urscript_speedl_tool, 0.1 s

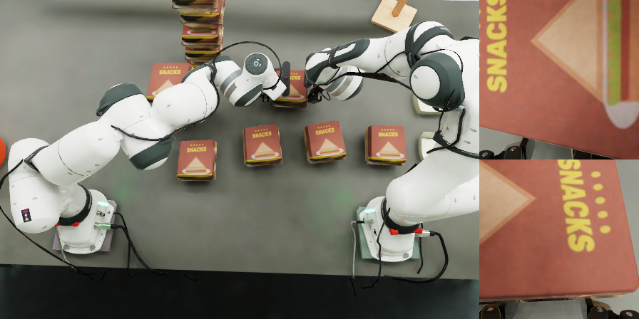R 266 1213 709, -35 92 15, 13 -11 99, 64. L 113 1207 719, 19 93 31, -1 32 -95, 40. Camera 1242, 0 94 33, 100 0 0

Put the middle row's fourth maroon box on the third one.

speedl(in_tool([0.007, -0.002, 0.001, 0.00, 0.00, 0.00]), a=5) # right
rq_move(72) # right
speedl(in_tool([0.000, 0.000, 0.000, 0.00, 0.00, 0.00]), a=5) # left
rq_move(143) # left
